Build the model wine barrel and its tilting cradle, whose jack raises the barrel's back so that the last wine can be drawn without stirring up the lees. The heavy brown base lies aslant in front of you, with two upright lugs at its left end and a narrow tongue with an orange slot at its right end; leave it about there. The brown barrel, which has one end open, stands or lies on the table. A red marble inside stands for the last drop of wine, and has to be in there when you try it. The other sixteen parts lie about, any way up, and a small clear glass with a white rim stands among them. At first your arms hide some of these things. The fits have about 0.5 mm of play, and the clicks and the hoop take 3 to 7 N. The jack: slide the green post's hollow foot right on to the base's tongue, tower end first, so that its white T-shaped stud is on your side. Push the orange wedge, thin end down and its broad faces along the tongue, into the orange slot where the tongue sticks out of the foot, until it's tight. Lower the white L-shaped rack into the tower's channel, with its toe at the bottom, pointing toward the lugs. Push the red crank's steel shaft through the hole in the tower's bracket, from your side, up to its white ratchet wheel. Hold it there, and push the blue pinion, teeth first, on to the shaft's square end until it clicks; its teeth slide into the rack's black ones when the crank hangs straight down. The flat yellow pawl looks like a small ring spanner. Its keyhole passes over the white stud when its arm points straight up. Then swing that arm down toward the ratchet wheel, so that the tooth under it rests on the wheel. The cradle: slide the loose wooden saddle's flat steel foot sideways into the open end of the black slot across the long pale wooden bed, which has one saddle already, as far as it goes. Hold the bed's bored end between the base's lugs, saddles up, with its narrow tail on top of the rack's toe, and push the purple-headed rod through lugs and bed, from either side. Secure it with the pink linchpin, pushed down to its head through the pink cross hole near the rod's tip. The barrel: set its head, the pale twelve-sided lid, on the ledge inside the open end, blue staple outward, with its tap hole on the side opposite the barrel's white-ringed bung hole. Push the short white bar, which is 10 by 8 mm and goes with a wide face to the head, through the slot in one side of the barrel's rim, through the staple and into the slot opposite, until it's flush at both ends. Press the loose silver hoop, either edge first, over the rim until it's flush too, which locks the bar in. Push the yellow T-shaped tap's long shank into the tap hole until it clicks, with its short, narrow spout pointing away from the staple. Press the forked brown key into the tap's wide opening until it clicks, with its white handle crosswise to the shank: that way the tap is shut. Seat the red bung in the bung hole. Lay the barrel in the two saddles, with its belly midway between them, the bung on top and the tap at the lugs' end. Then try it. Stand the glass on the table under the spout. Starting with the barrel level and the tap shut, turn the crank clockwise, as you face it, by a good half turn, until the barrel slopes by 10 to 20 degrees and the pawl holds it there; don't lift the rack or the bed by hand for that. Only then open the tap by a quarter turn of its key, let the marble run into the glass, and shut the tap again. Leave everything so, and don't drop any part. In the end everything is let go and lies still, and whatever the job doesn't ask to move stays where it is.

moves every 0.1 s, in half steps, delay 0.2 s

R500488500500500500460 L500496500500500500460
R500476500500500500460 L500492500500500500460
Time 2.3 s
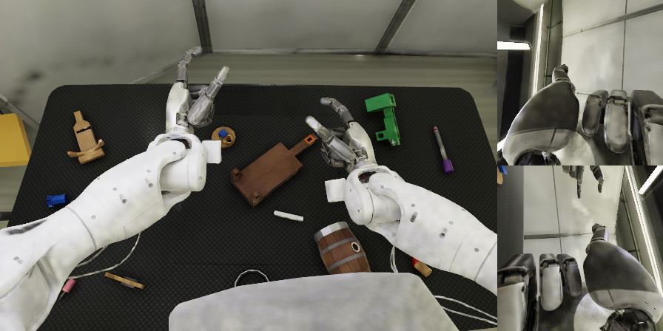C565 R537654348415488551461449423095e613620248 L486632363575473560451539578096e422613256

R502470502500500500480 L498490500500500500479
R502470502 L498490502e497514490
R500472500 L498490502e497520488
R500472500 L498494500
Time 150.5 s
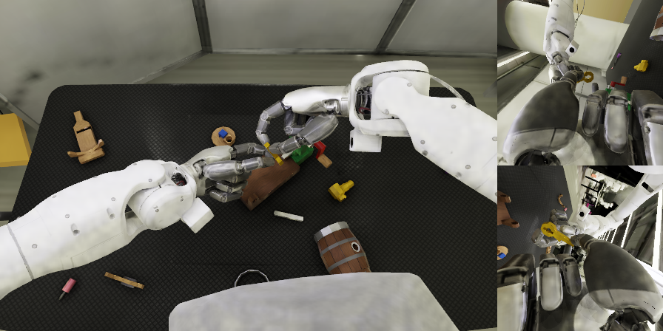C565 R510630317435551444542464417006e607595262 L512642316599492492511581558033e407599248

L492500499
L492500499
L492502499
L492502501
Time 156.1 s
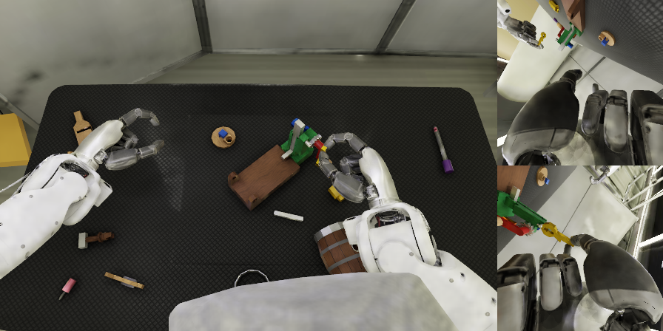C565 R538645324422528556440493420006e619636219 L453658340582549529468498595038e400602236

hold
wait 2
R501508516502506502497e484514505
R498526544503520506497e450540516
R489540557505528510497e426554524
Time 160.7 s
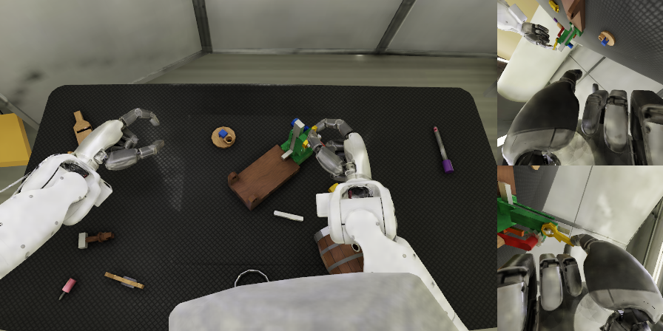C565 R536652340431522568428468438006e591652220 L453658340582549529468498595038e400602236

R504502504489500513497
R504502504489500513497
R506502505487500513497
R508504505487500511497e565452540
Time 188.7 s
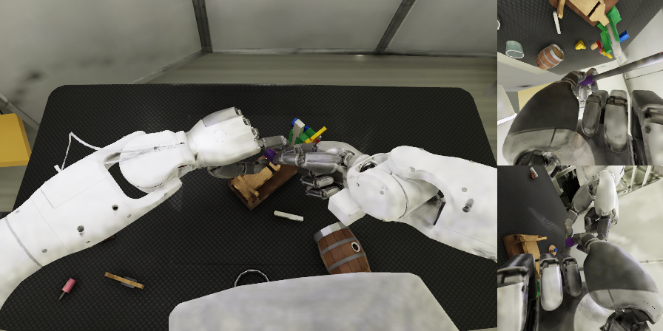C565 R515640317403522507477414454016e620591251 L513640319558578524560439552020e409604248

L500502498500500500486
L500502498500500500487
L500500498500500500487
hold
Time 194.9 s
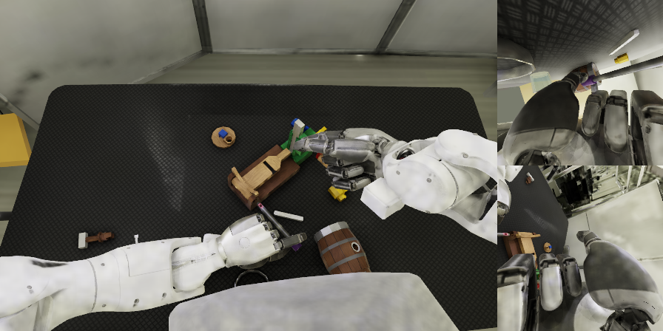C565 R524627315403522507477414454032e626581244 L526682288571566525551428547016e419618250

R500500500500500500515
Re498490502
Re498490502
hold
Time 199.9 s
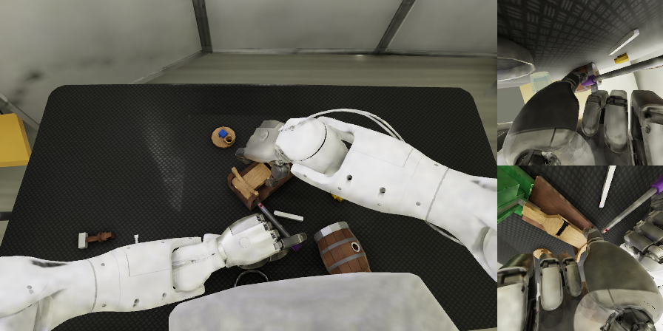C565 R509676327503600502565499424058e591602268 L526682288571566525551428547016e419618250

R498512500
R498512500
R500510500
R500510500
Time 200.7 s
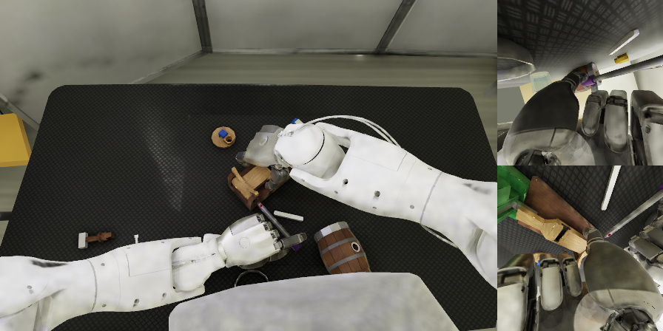C565 R509680327503600502565499424058e590604268 L526682288571566525551428547016e419618250

R500508500
R500504500
R498504500500500500494
R498506500500500500494
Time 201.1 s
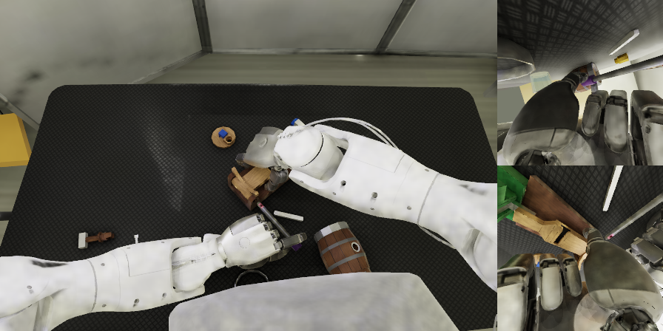C565 R509682327503600502565499424058e589604268 L526682288571566525551428547016e419618250

R500506500
R498504500500500500494
R496502498500500500493
R496502498502500500490
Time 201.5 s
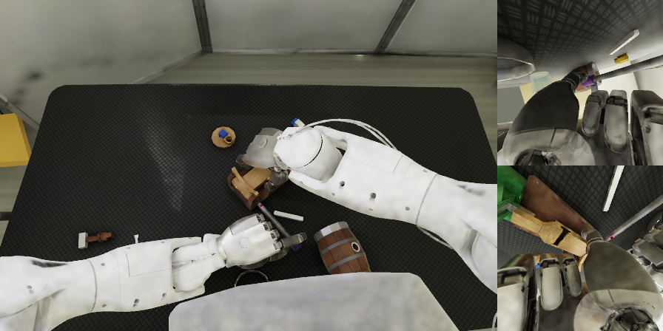C565 R509683327503600502565499424049e589605268 L526682288571566525551428547016e419618250

R496502498502500500494
R498500498500500500462
R500500498500500500465
R500500498500500500465
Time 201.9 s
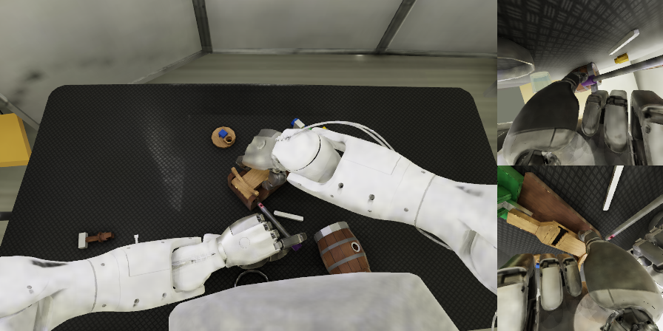C565 R508683327503600503565500424038e589605268 L526682288571566525551428547016e419618250

R500500500500500500465
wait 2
R502498500498502504490
R502494500493504505490
R502496500496502504490
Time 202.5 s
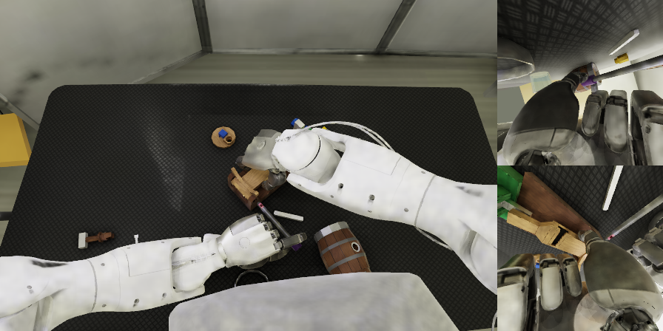C565 R508683327503600502565500424038e589605268 L526682288571566525551428547016e419618250

hold
hold
hold
hold
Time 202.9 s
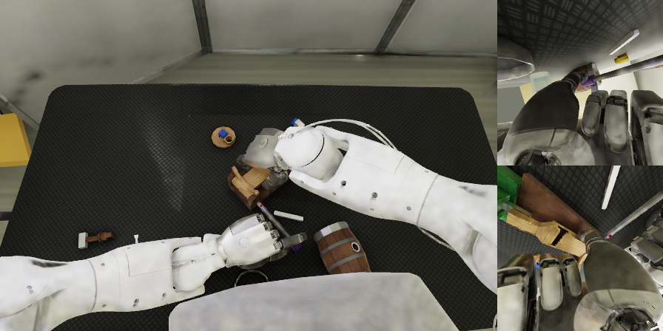C565 R509682326501600500564499423038e589605268 L526682288571566525551428547016e419618250

R500498500500502498490
R502498500500504498490
hold
hold
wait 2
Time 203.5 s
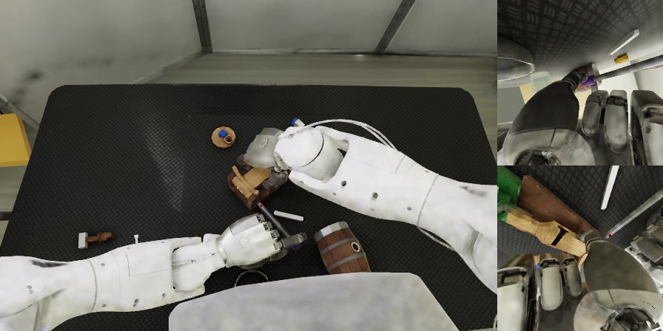C565 R509682326502600500563499423038e589605268 L526682288571566525551428547016e419618250

L496500502
L494500503502498498490
L493500505
L496500504
L496500504
L495500506
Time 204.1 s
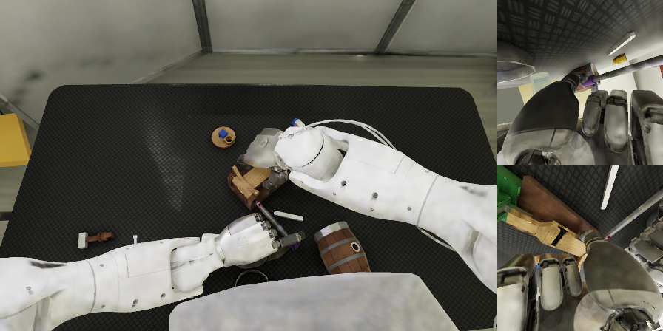C565 R509682326502600500563499422038e589605268 L525682288571565526550427547016e419618250

L495498506
L496498504
L495500506
L495500506
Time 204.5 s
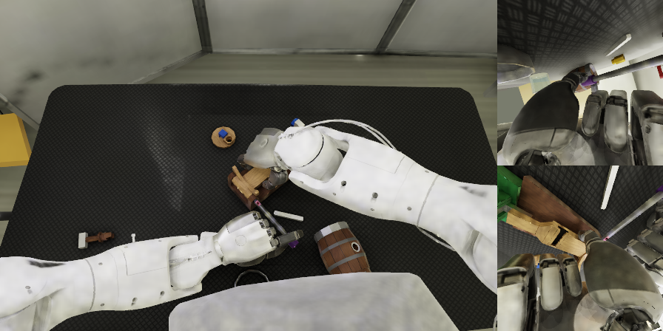C565 R509682326502600500563499422038e589605268 L524682289571565526550427547016e418617250

L495500506e495506492
L496500504e495506492
L495502506
L495500506
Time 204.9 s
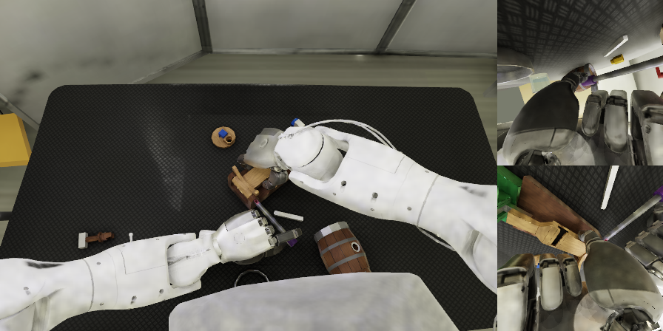C565 R509682326502600500563499422038e589605268 L524682290571565526550427547016e418618249

L495500506
L493500505
L493500505
L493500505
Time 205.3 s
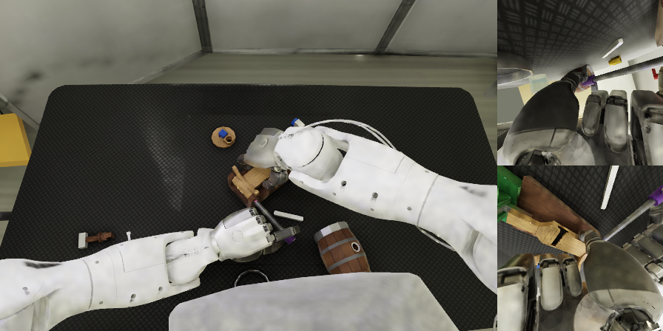C565 R509682326502600500563499422038e589605268 L523682291571565526550427547015e418618249

L495500506
L495500506
L495500506
L493500505
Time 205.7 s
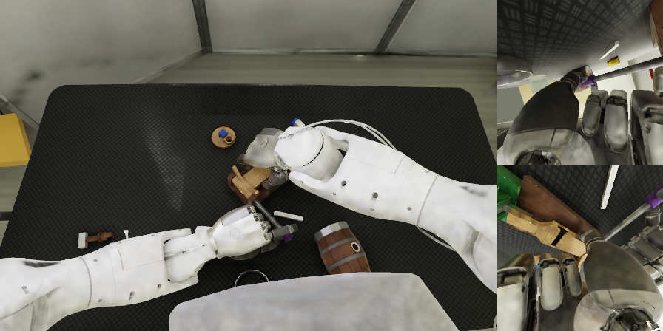C565 R509682326502600500563499422038e589605268 L521682292571565526550427547015e418617249

L493500507e495506492
L495500506e495506490
L496500504
hold
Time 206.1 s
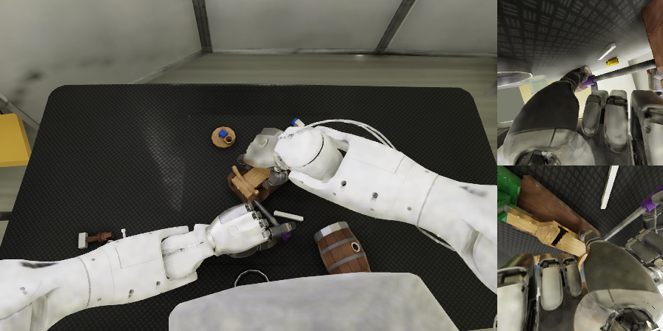C565 R509682326502600500563499422038e589605268 L521682293571565526550427547015e417618249

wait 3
R500500502500500500514
R500498502500500500507
R502498502502500500515
R502498502500500500509
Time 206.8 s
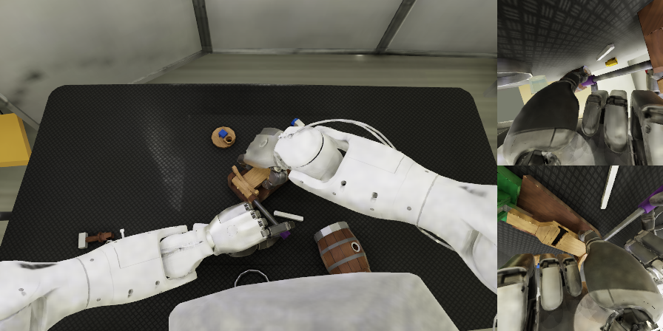C565 R509682327502600500563499422039e589605268 L520682294571565526550427547015e417618248

R502498502500500500505
R500496500
R500488502
R500480502
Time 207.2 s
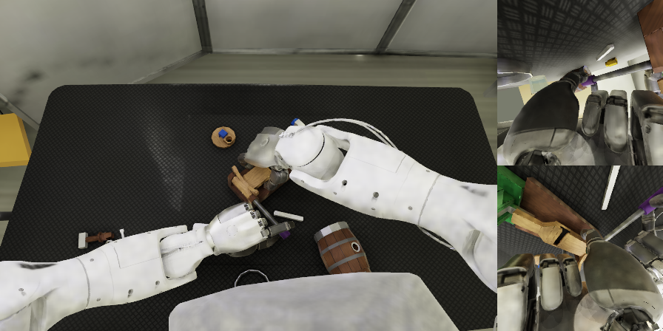C565 R509682327502600500563499422048e590605268 L520682294571565526550427547015e417618248

R500466500500500500507
R502458500500500500507
R502426502
R500398500
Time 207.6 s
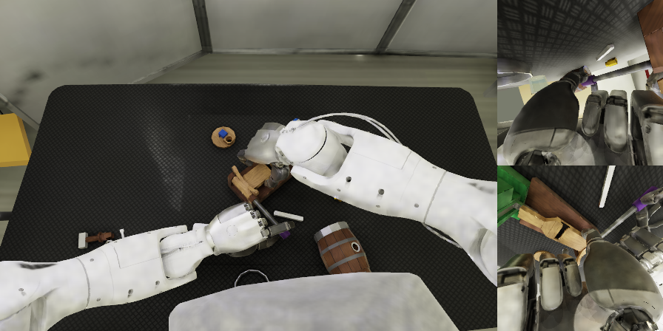C565 R510677327502600501563499422052e591602268 L520682294571565526550427547015e417618248

R498434502
R500484502
hold
hold
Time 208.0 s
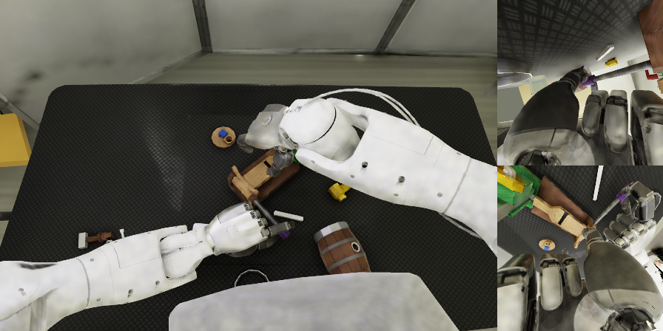C565 R510662328502600501563500422054e594596268 L520682294571565526550427547015e417618248

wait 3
L498500504
L495500506
L495500508
L495500510
L493500509
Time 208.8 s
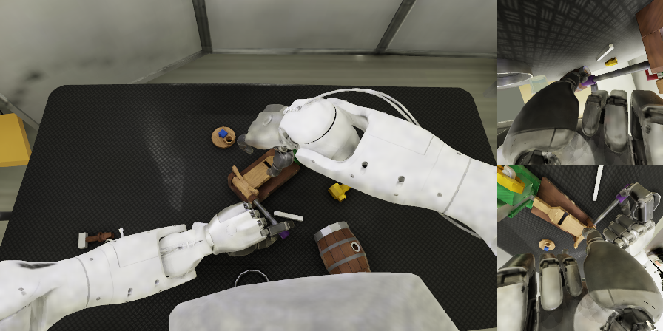C565 R510663327502600501563499422054e594596268 L520682294571565526550427547015e417618248

L493500509e497508490
L493500511e497508490
L500500500500500500490
L500500500
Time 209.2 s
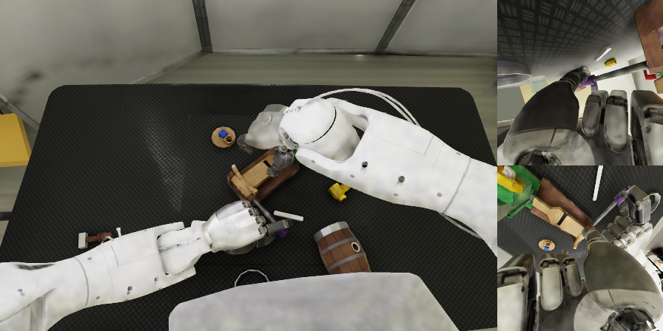C565 R510663327502600501563499422054e594596268 L519682295572565525550427546015e417619247

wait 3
L500502500
L498502504
L495502506
L493500507
L493500509
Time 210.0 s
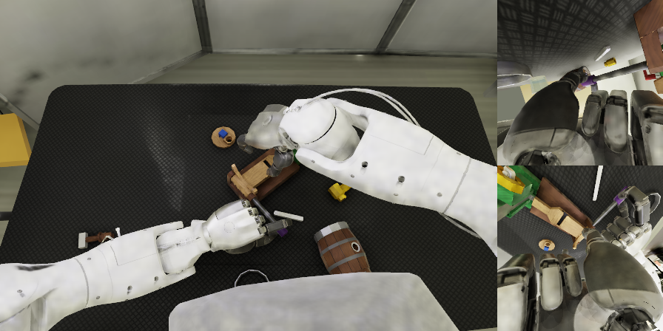C565 R510663327502600501563499422054e594596268 L519682295572565525550427546015e417619247

L493502509
L491502511e497508492
L500500500500500500490
L500500500
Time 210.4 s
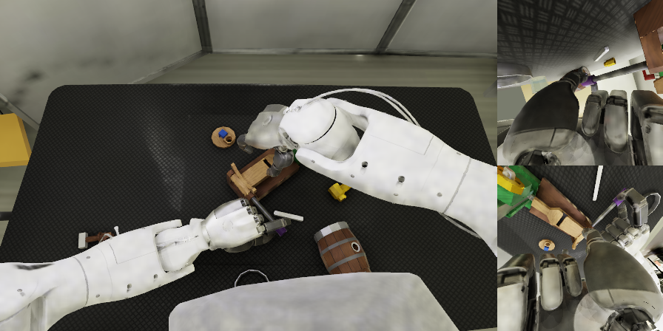C565 R510663327502600501563499422054e594596268 L518682296572565525550427546015e417619247

hold
hold
hold
L500500500500502500490
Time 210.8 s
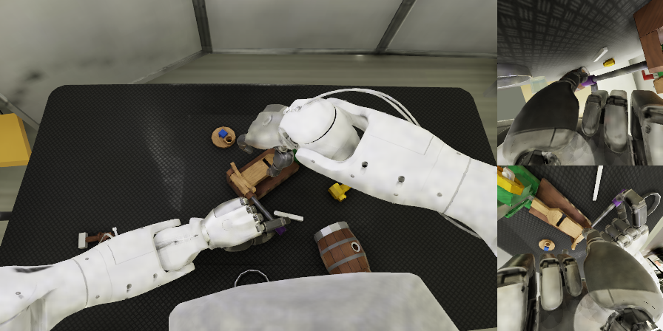C565 R510663327502600501563499422054e594596268 L518682296572565525550427546015e417620246

L498502498
L498502502
L496500504
L495500506
